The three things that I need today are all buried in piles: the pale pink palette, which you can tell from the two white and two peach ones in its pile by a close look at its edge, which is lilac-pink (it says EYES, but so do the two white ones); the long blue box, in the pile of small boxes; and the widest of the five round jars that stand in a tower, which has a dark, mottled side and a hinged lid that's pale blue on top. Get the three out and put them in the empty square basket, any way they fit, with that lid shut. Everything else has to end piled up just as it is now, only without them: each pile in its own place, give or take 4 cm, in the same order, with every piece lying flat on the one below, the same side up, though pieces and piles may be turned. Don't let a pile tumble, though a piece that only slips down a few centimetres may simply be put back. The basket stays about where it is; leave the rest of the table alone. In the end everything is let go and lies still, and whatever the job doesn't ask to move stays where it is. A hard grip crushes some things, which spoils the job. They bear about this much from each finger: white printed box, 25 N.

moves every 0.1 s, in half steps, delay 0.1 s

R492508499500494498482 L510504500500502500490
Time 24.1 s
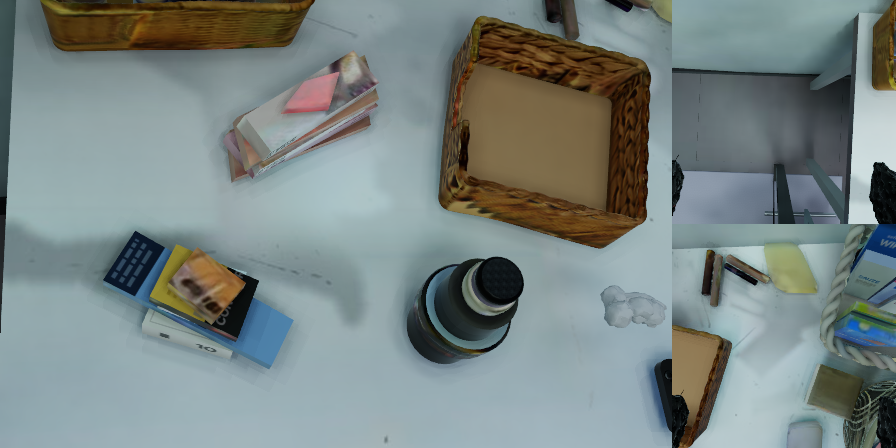C563 R653601364492585552600505506094 L430603342495586552600500509094

R483514497500486498482 L520508501498506502490
R462528494497472496491 L545518502498514502494
R446532493500458498500 L570524504498520502500
R434532491504450497500 L598528506500526500500
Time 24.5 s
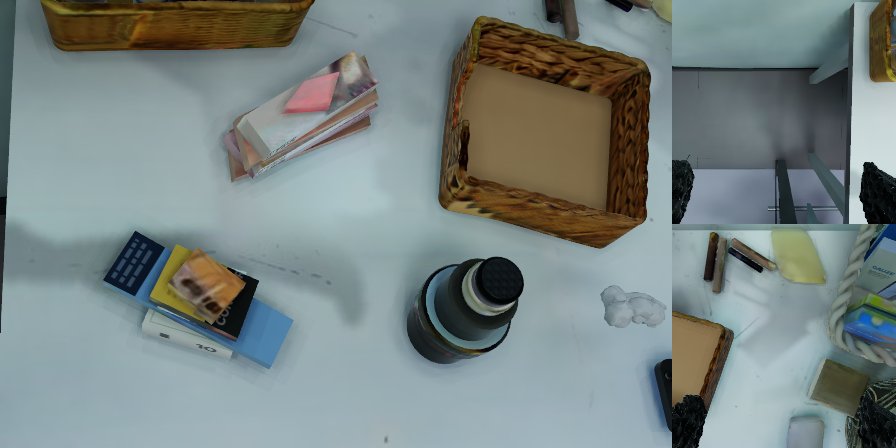C563 R649608363488588546599505515077 L436607342499588548600500501084

R429530490506446501500 L611526508502530500500
R427526490508442501500 L619530510504530499500
R426526492509442503500 L620532512504530499500
R426528492509442503500 L620532514504530499500
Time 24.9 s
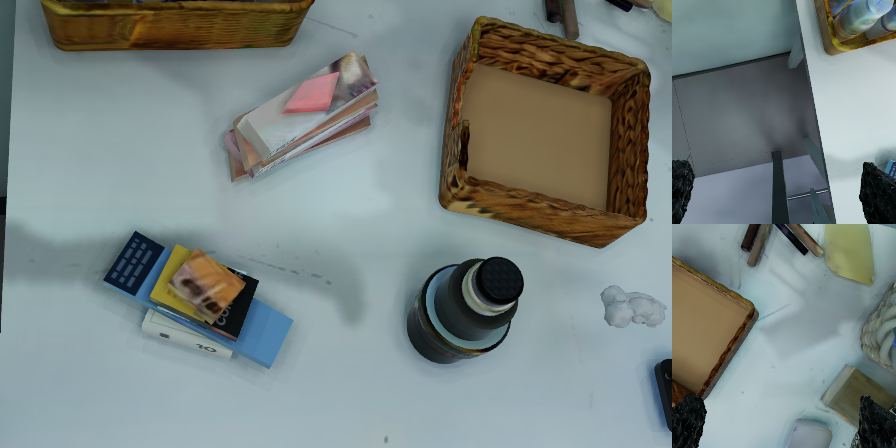C563 R641615361479590539593505537077 L454613342508589544598500482084

R424530493507442503500 L621532518504528499500
R426530492507442503500 L621536522502528500500
R426530492507442503500 L624544524500528500500
R425534490506442501500 L626546523498530500500
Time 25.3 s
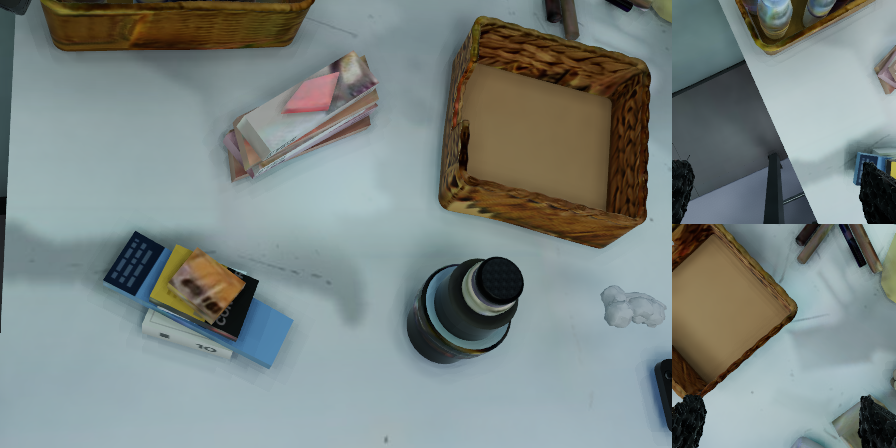C563 R631622359470590531579505562077 L474618343517590541592500461084

R423538491504442501500 L627546521500532500500
R424542493502442502500 L629544521500532500500
R426546494500444502500 L632540522502532500500
R426548494498444502500 L634534522504534499500
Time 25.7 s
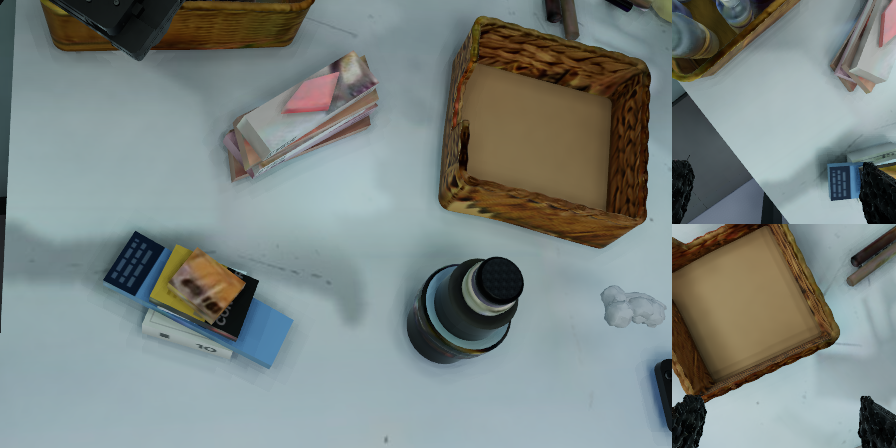C563 R621629357465591521558504581077 L494628345522592532582500443084

R426548492500444502500 L636524526506536497500
R430544492500446502500 L628516525505534495500
R433542489500448502500 L619514522505534495500
R448530493500458502500 L600512515506528497500
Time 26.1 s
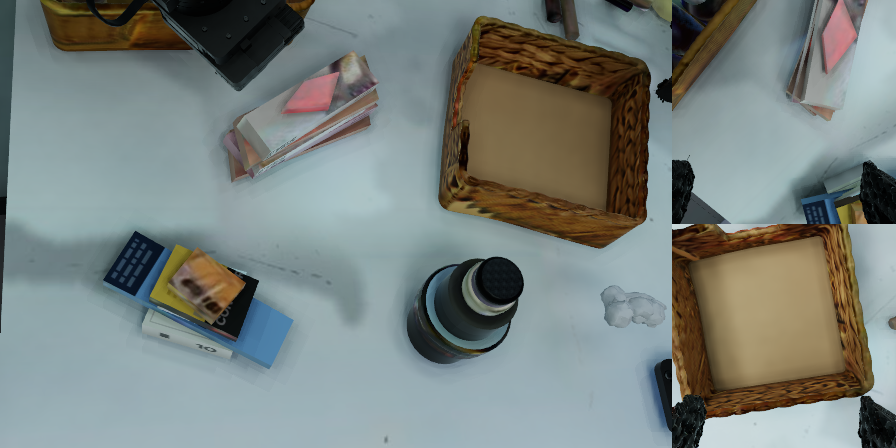C563 R610637356463592509531504595077 L514636348525593526570501429084

R458522493499468504500 L587510510503526495500
R475512494499480504500 L566504505501520496500
R483506493497488507500 L551498503501516496500
R486504492497492505500 L537494502501512494500
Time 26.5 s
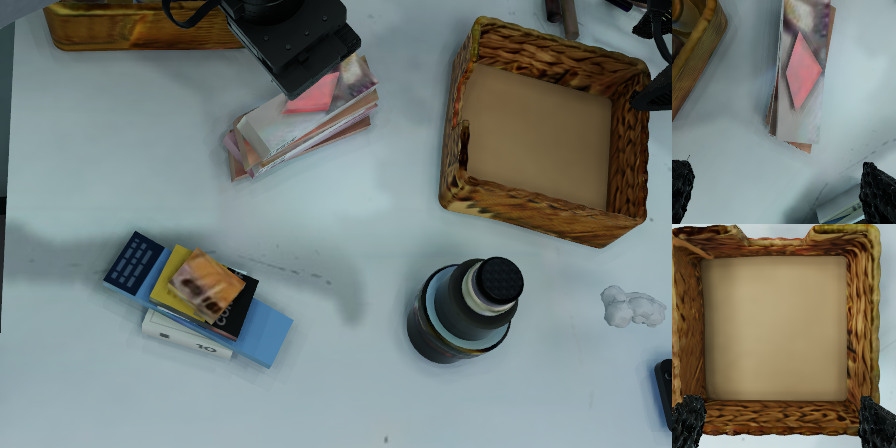C563 R607640356462592506520502598077 L523639350527593524563502423084

R488504490495494505500 L528492497501510494500
R488504490495496505500 L522494496501508494500
R488504490495496505500 L522494496499506496500
R490504491495496505500 L522494496499506496500
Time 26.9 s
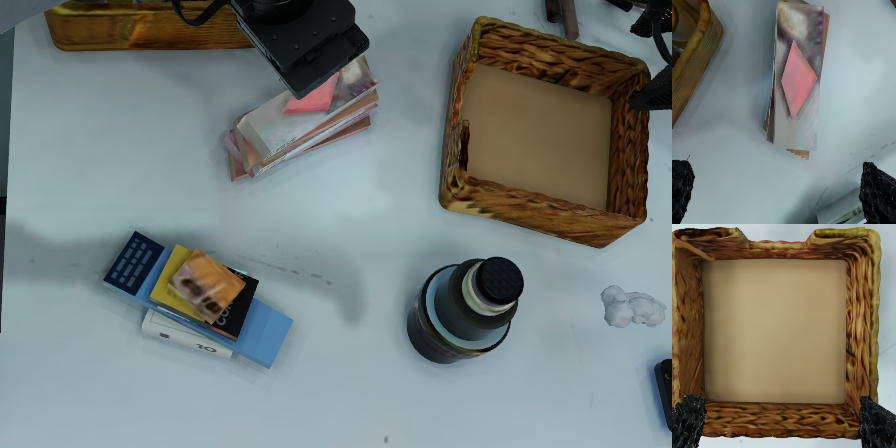C563 R606640356461592505519503598077 L524639350528593524562502422084

R493504493 L520494497499506496500
R495502497 L515496495499506496500
L510498496
L506498499
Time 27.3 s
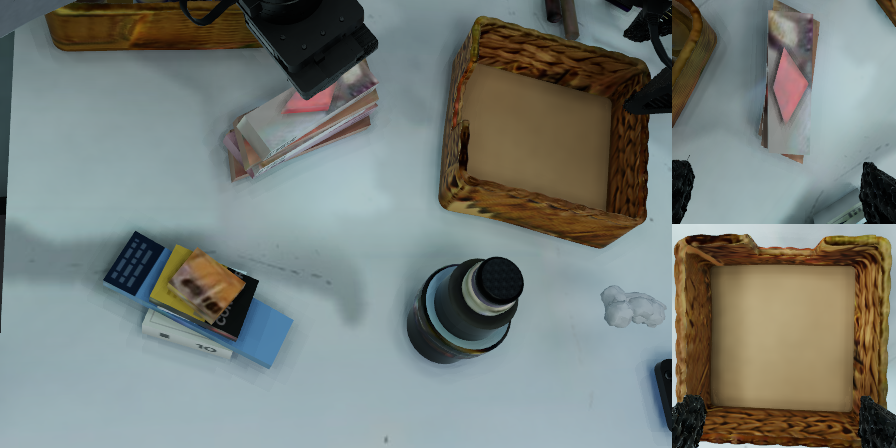C563 R605640355460591503518505598077 L526638350530593523560501420084

L504498501
hold
hold
hold
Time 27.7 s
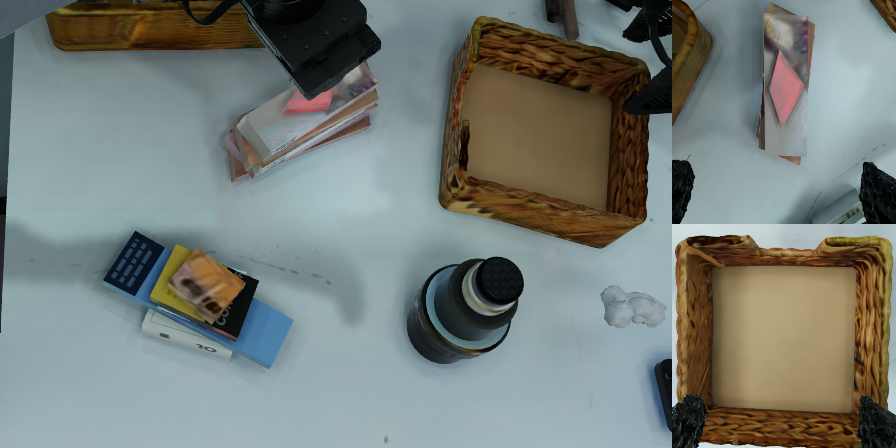C563 R605640355460591503518505598077 L527638350530593523560500420084

hold
L502514502
L505526503
L511556504
L511586502
L508588499497502505500
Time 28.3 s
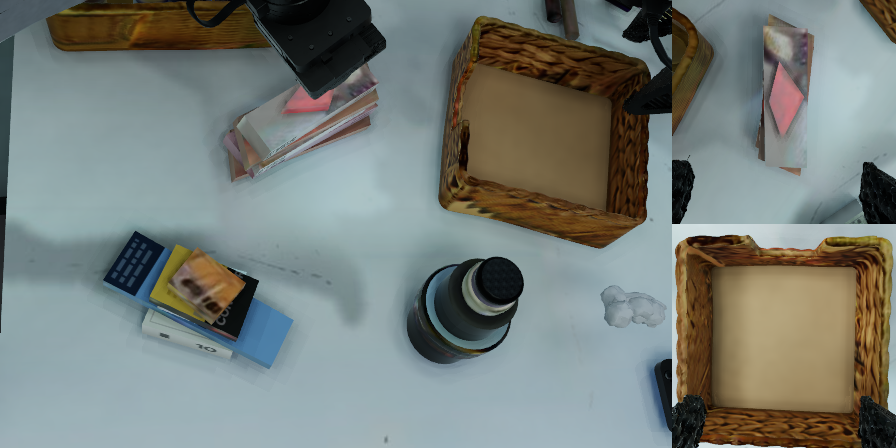C563 R605640355460591503518505598077 L528640351532592524560501420084

L511588502
L516584509
L516582509
L516584509
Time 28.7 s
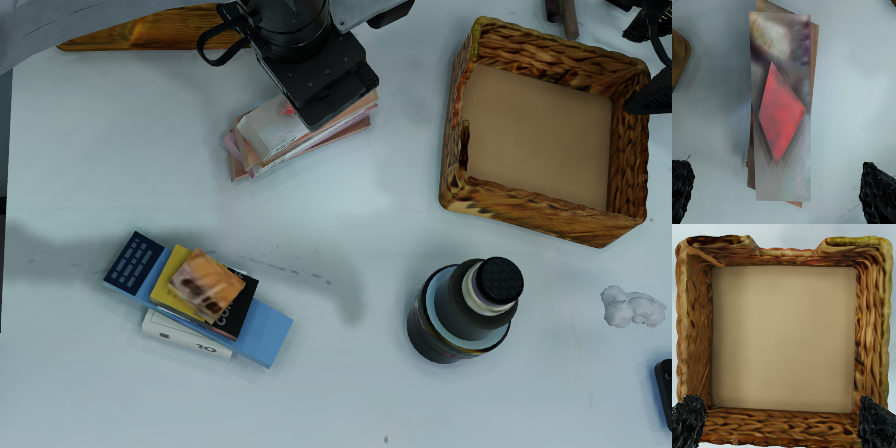C563 R605640355460591503518505598077 L531653351531592523559500419084

L512572510
L510560509
L503548506
L500544502
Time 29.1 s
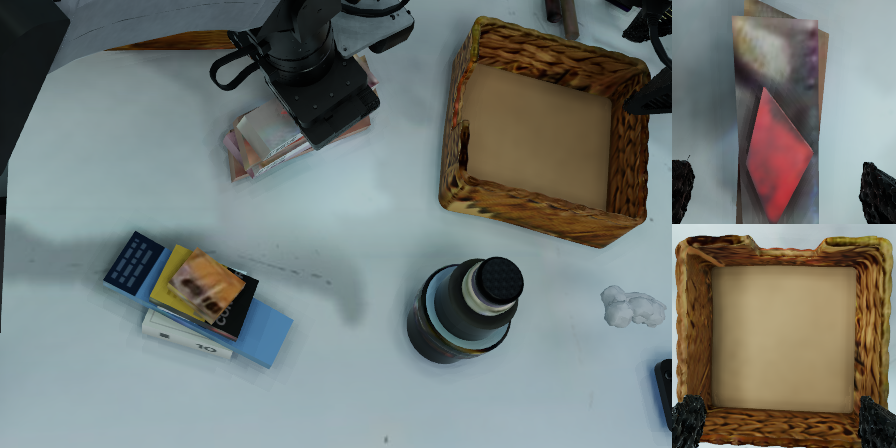C563 R605640355460591503518505598077 L534662353532592523558500419084

L498542500
L496542499
L491540497497498505500
L489540496497498505500
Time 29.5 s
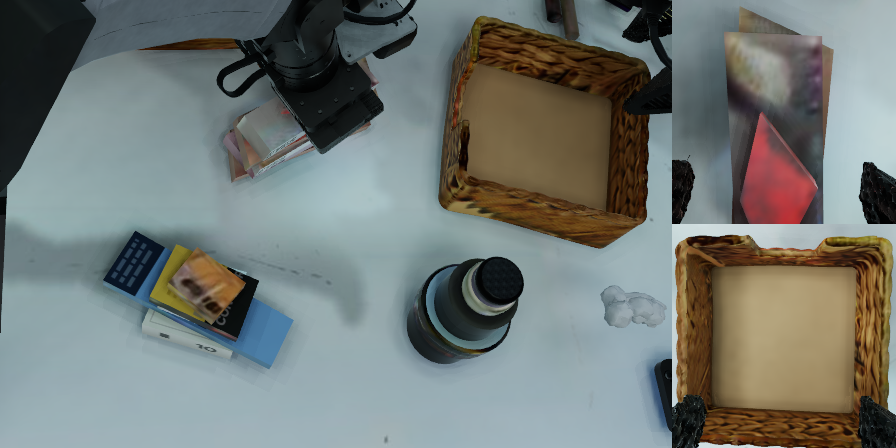C563 R605640355460591503518505598077 L536666355533591524558500419084

L489538496497498507500
L489540494497498507500
L487536494497498507500
L487528494497498505500
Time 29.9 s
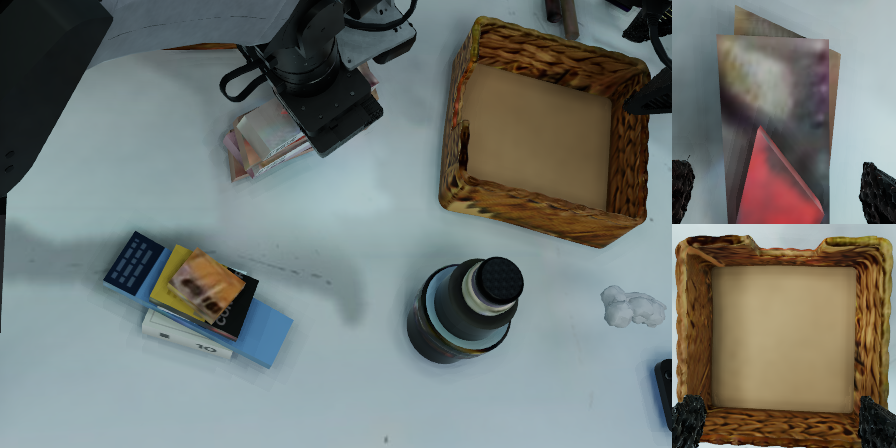C563 R605640355460591503518505598077 L537668355533592524558500419084

L486522492497498505500
L484522491497498507500
L484522491497498507500
L484522491497498507500
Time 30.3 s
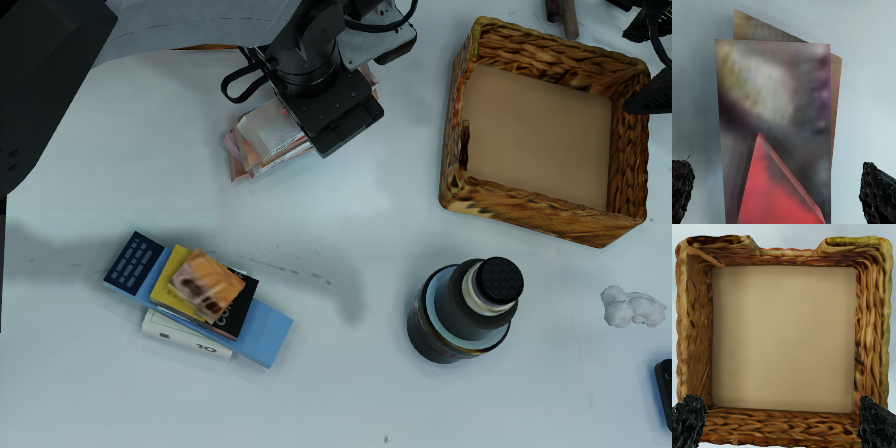C563 R605640355460591503518505598077 L537669355533591524558500419084

L485520492497498505500
L489514496
L494506499
L496502503
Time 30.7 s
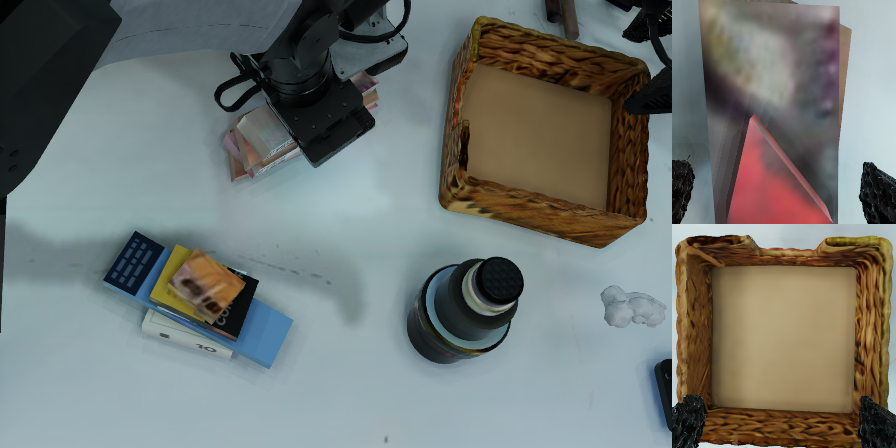C563 R605640355460591503518505598077 L535671354531592522558500419084

hold
hold
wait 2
L498498502500500500495
L498498502500500500495
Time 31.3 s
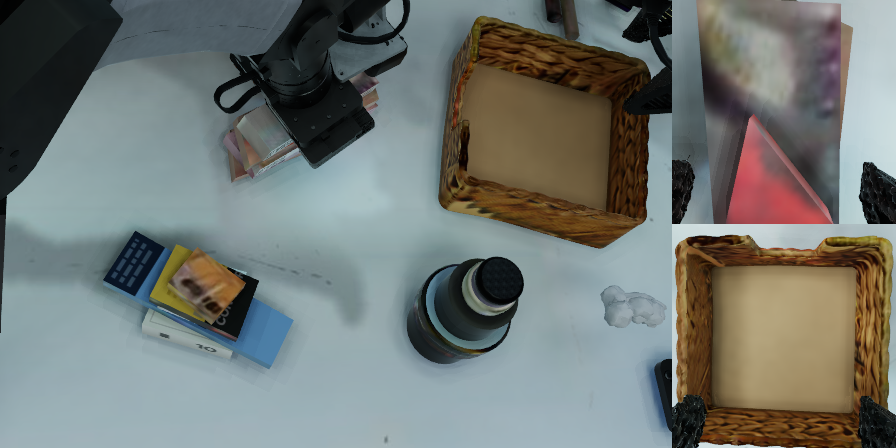C563 R605640355460591503518505598077 L535672354531592522558500419081

L498498502500500500492
L498498500500500500492
L498498502500500500492
L498498500500500500492
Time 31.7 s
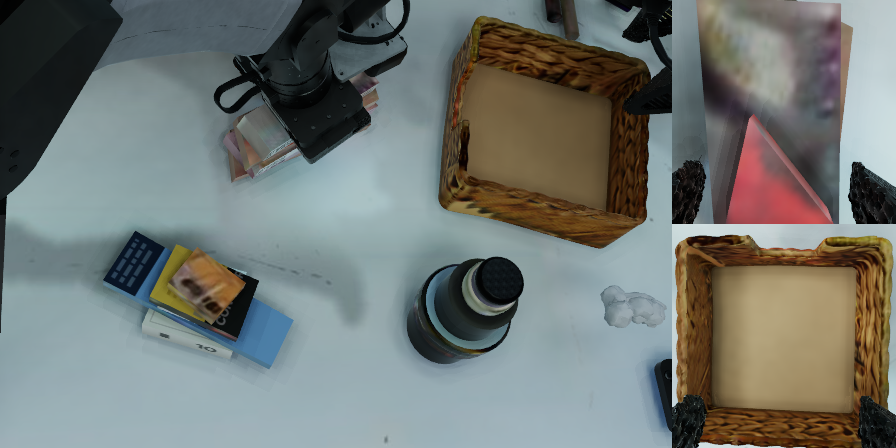C563 R605640355460591503518505598077 L535672354531592522558500419072

L500498500500500500492
L500498500500500500492
L500498500500500500492
L500498500500500500492
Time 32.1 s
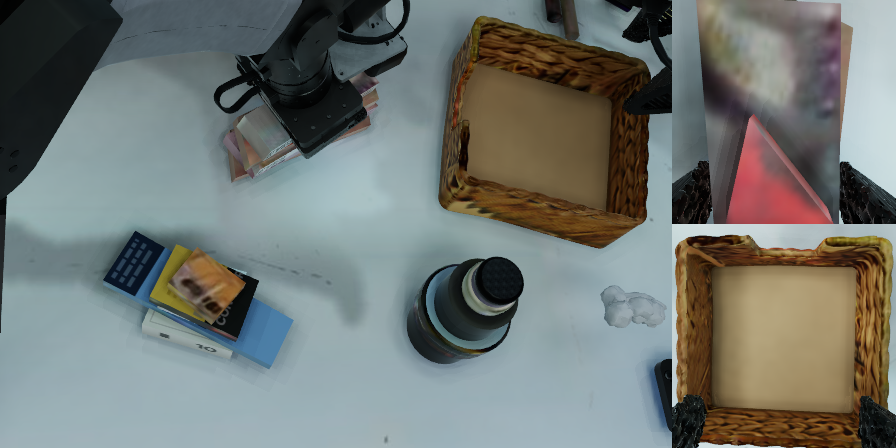C563 R605640355460591503518505598077 L535672354531592522558500419060

L500498500500500500492
L500498500500500500492
L500500500500500500492
L500498500500500500492
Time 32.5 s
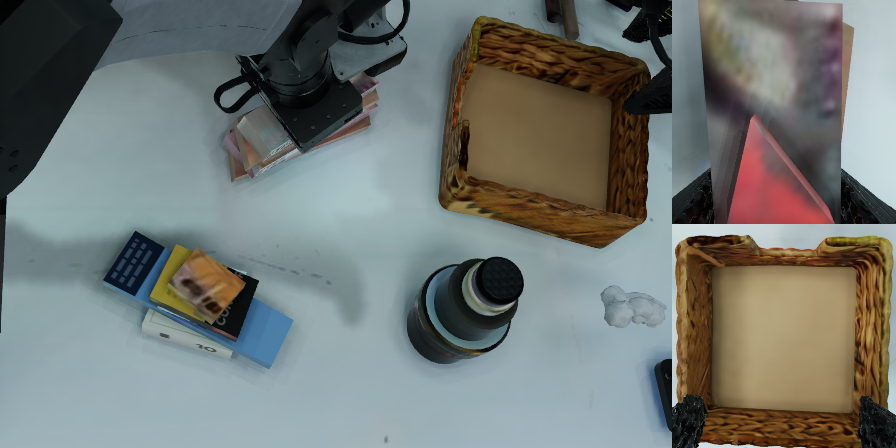C563 R605640355460591503518505598077 L535672354531592522558500419049

L500500500500500500495
L500498500500500500495
L500490500500500502506
R502500500 L498480500
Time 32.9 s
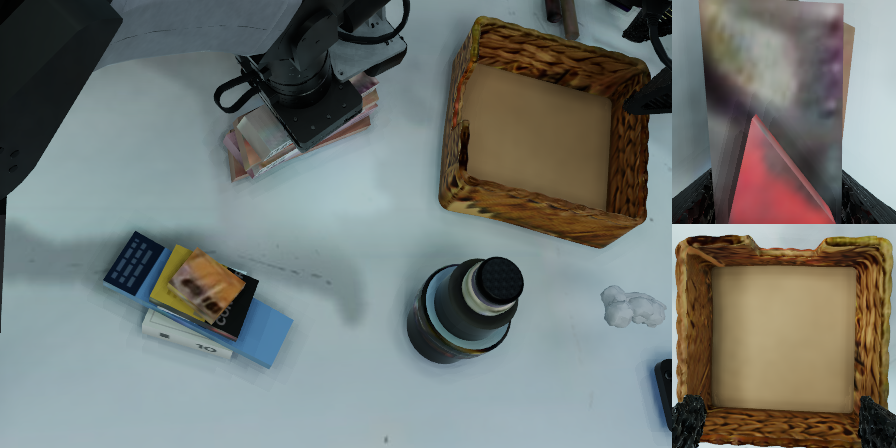C563 R605640355460591503518505598077 L535672354531592522558500419049

L498452500
L498424500
L502406486
L508394474503500495500
R490502500500496498500 L510402437505500495500
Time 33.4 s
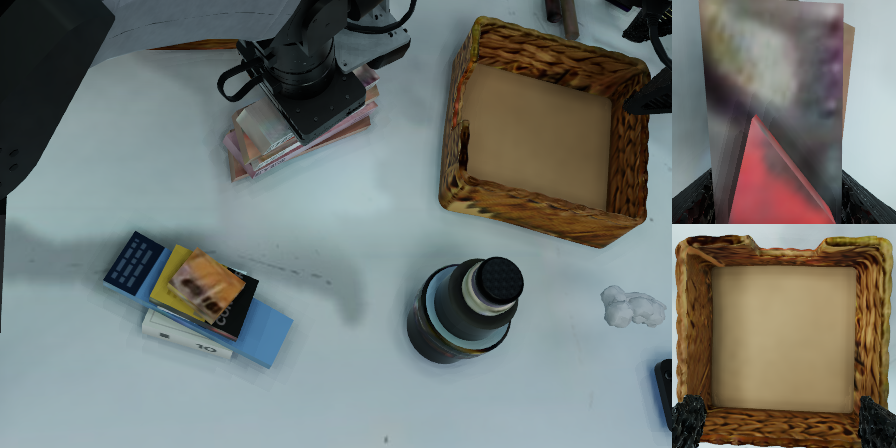C563 R605640355460591503518505598077 L534668353528594520558500419049

R480504499500492498500 L516404406507500493500
R446510503502480498500 L520410381507498491500
R422514507502470498500 L512428366503496493500
R394518510504460497500 L506442369501494496500
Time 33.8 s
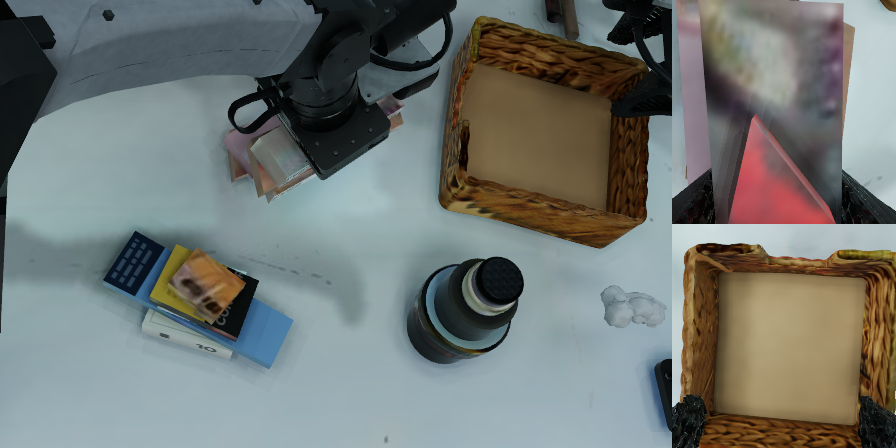C563 R600642354461592499511506599077 L537659338530593520556500417049

R381520514504454499500 L503448374503492495500
R373520516506452501500 L501448388503490495500
R371520516506450501500 L501448400505488495500
R372522514506450501500 L499450423505488493500
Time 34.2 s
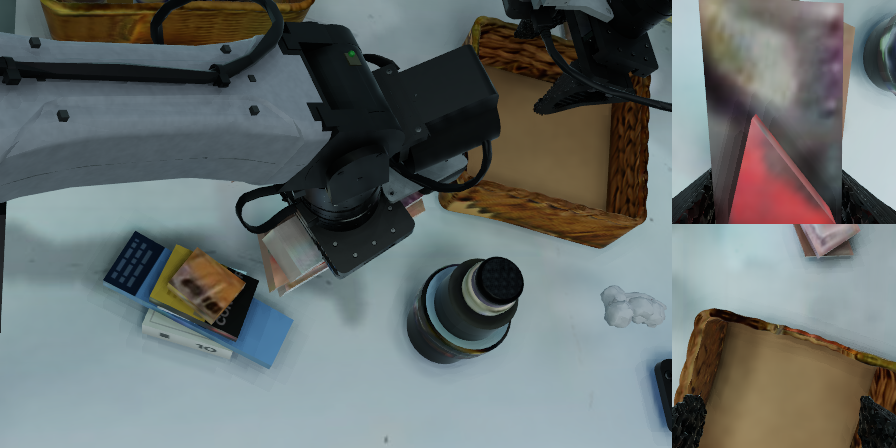C563 R581645356464592489487507599077 L540655317529594519554500416049

R374522509504448501500 L494456438505488495500
R385524501502450498500 L489462459503490495500
R397526493497450494500 L489464473503490495500
R421524487495458493500 L490466488505492495500
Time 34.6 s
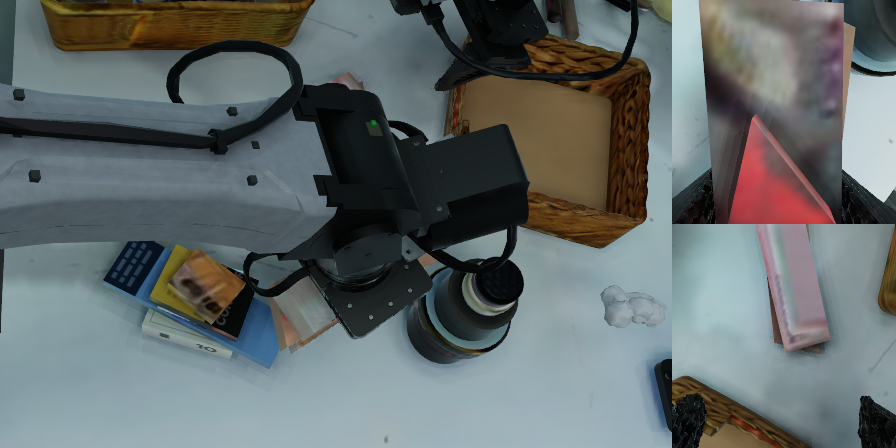C563 R557648361464592485461500592077 L541653307529594519556500417049

R442524481492464491500 L491466493505494495500
R472520478490474490500 L491466497505496493500
R488518478490480490500 L491466497505496493500
R504516477488488490500 L491466497505498493500
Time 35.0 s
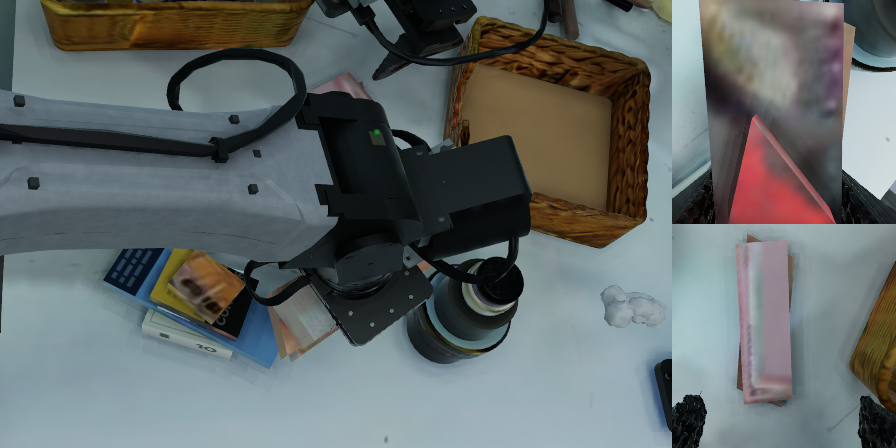C563 R544650362468593481445498584077 L541653306528594520557500418049

R510514476488492490500 L494466499505498493500
R512514478490496491500 L496470499505498495500
R511514480491496493500 L498482498
R509514482491496493500 L498496498
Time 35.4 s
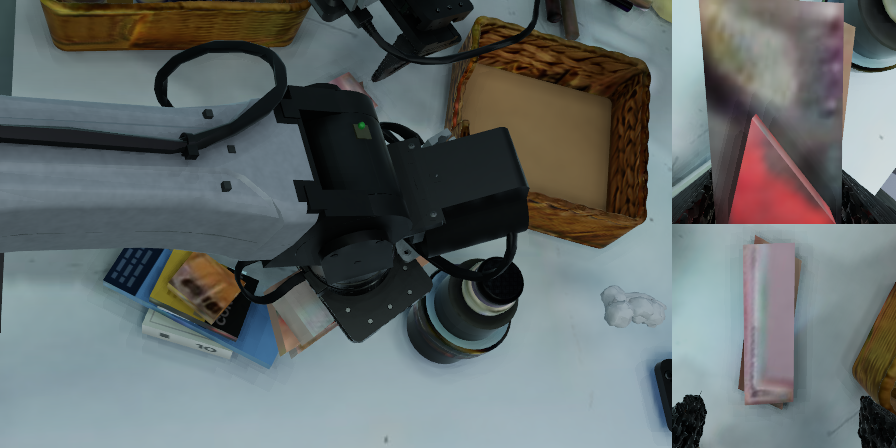C563 R544650362469593480443499582077 L540649306530593522558500419049

R509514482491498493500
R507514483491498493500
R504512487493498497500
R501508492
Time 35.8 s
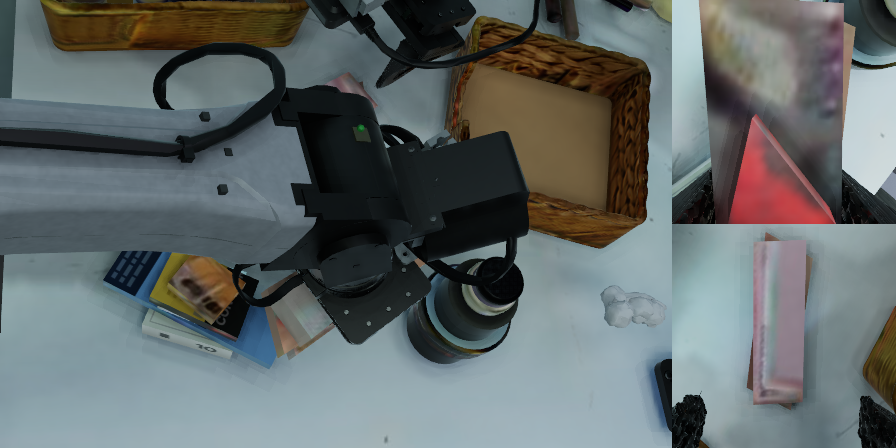C563 R546651360472593478443502582077 L539649305530593523558501419049

R499504496
R499502496
R502504498
R502504498
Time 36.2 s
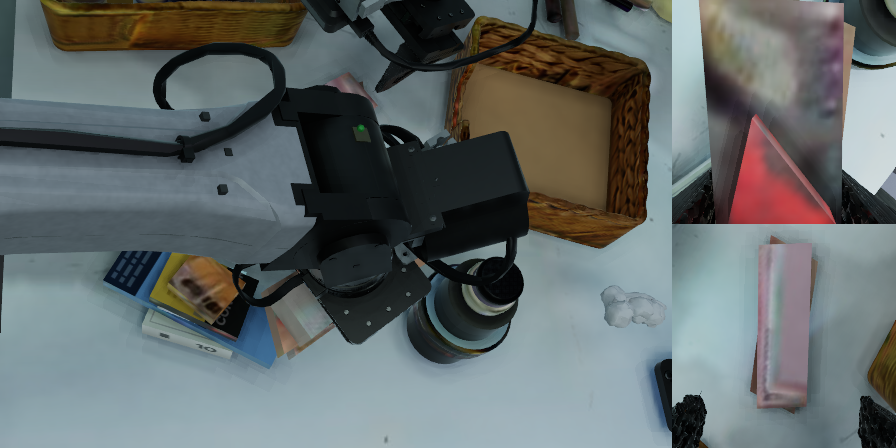C563 R545651360472593476442503581077 L539649305530593523558501419049

R502504500
hold
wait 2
R496512499
R491522497
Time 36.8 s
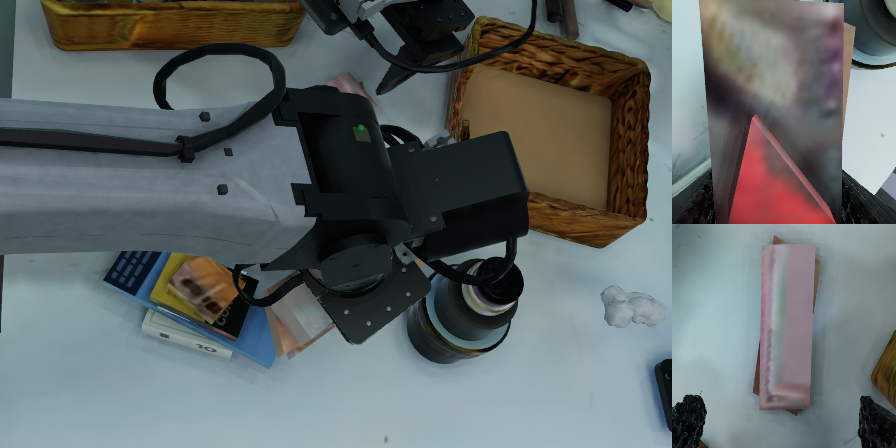C563 R546652359472593475442504581077 L539649305530593523558501419049

R481546495
R465560496505502505500
R461552498507502507500
R456544503508502511500
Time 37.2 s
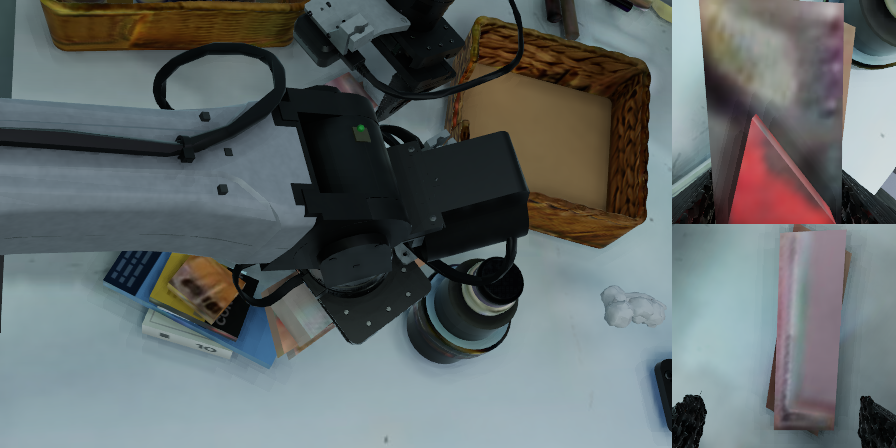C563 R546661356477593472441510580077 L539649305530593523558501419049

R455538512510504510500
R461542511508506509500
R467538510507506507500
R471532509505506507500
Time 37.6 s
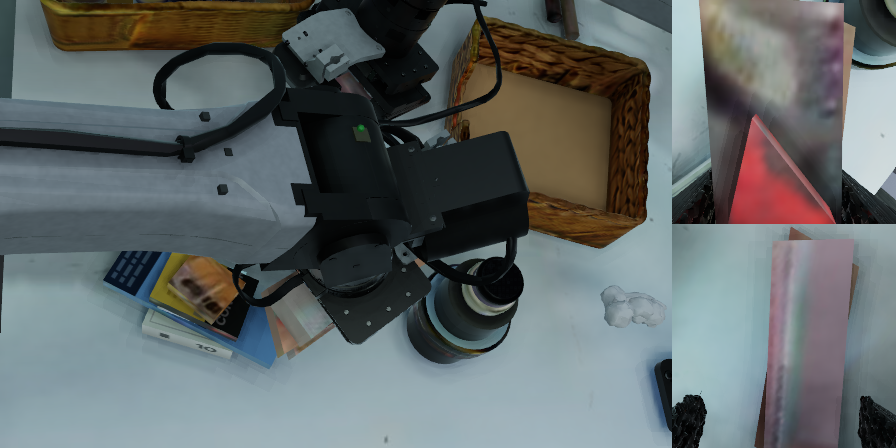C563 R543668354476593472440508580077 L539649305530593523558501419049

R469522511508506509500
R472518513508506509500
R473518511505506507500
R475516508505504507500
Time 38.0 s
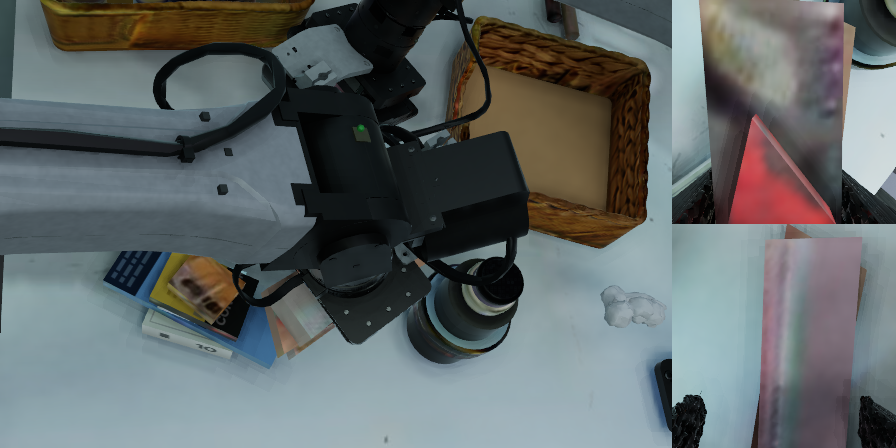C563 R542672354475593473440507580077 L539649305530593523558501419049

R477512510505504505500
R479514508505504505500
R477514508505506505500
R479510510505506505500
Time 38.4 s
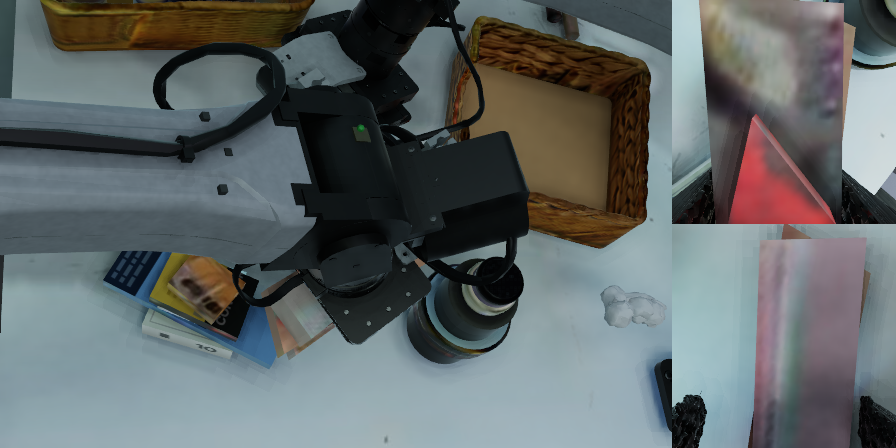C563 R541674353475593473440507580077 L539649305530593523558501419049

R481506509505506505500
R484504511505504505500
R484502511505504505500
R484502511505504505500
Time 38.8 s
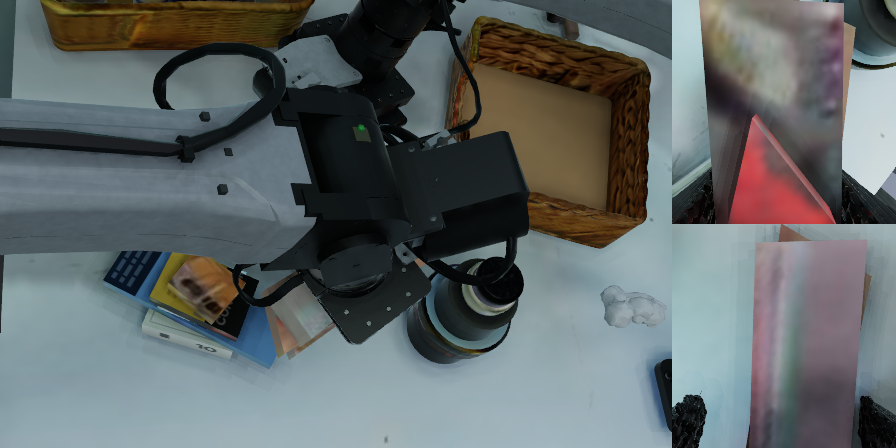C563 R540675353475593473440507580077 L539649306530593523558501419049

R484502511505504505500
R485502509505504503500
R491502506
R495500505
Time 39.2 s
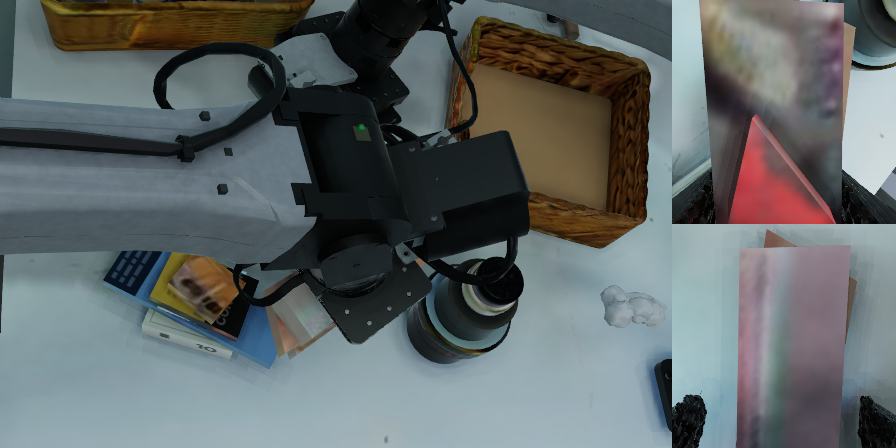C563 R539675354473593475441505581077 L539649306530593523558501419049

R499498504
R501498504
R501498504
R501498504
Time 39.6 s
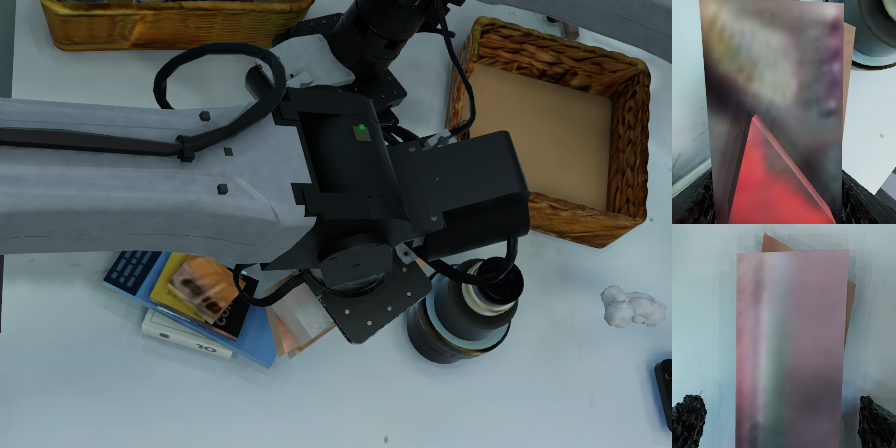C563 R538675354473593475442505581077 L539649306530593523558501419049

R501498504
R501498504
R501498504
R501498504
R499498504
hold
R498496502500500502495
